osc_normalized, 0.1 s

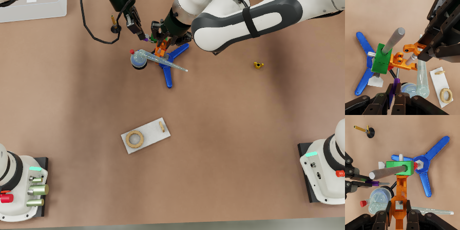R 378 9 225, 7 37 -93, -15 -92 -37, 26. L 424 83 214, -39 -33 -86, -91 -4 42, 10. Camera -185 -6 1067, 34 0 -94, -5 -100 -2

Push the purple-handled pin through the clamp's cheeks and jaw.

[-0.008, 0.004, -0.018, -0.019, 0.005, 0.001, 0.99, 0.000, 0.000, 0.000, 0.000, 0.000, 0.000, 0.99]
